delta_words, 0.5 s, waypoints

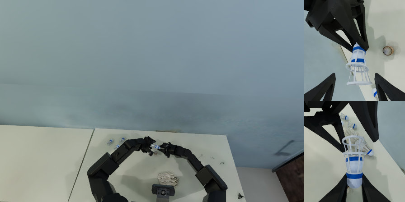R 71 1151 562, -84 40 37, 33 -17 93, 21. L 20 1118 575, 70 63 34, -46 76 -46, 61. Camera 1257, 1 73 68, 100 -1 0

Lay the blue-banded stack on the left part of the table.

R right 0 close 11 L left 4 down 6 away 4 ccw 1 close 34
